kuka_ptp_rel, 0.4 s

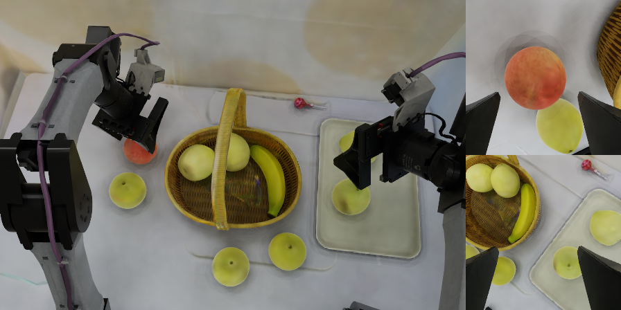R joints -18 68 70 -55 -43 -28, 284 -216 244, 63 51 -58, 50 -85 -20, 86. L joints -1 122 100 -66 17 26, 387 192 67, 4 -29 -96, -46 -85 24, 85. Camera 3 4 864, 40 -2 -92, -1 -100 2

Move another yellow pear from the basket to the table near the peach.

R: GRIP(87.0)
L: PTP_REL {A1 -1.02, A2 -6.21, A3 -6.08, A4 4.23, A5 -1.49, A6 -18.48}
